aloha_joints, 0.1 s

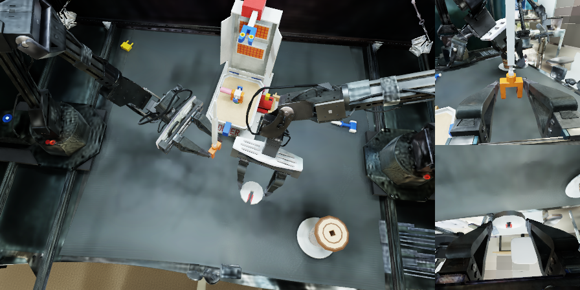R joints 2 9 15 36 58 89, -134 -53 126, -50 16 -85, -24 -97 -4, 51. L joints 16 12 55 -133 72 163, -45 50 144, -49 -87 0, -87 49 1, 34. Camera -305 21 802, 38 2 -93, 9 -100 1
[0.272, 0.211, 0.962, -2.329, 1.262, 2.850, 0.51, 0.030, 0.151, 0.267, 0.627, 1.016, 1.552, 0.77]

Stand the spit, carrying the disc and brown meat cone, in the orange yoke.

[0.272, 0.211, 0.962, -2.329, 1.262, 2.850, 0.00, -0.077, 0.072, 0.229, 0.605, 1.100, 1.593, 0.16]
